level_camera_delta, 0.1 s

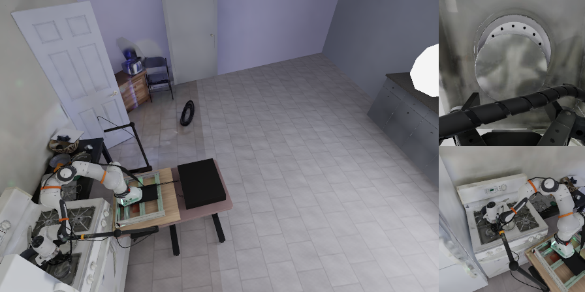R -1114 1759 596, 2 100 -1, -100 1 -9, 88. Camera 1767, 0 70 71, 100 0 0

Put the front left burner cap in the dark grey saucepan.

R495487484497500502499
